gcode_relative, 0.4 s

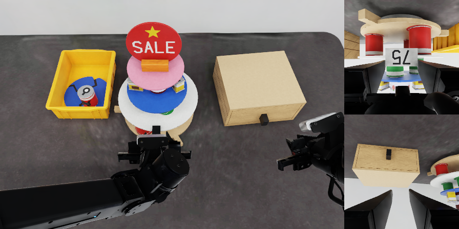R 254 -268 204, 68 18 -71, -25 97 0, 24. L 315 40 109, 90 1 -43, 0 100 1, 49. Camera 6 -3 734, 51 0 -86, -1 -100 -1

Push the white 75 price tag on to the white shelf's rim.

T2 G91 G1 X7.9 Y0.3 Z-0.8 A0.0 B0.0 C0.0 S6.9
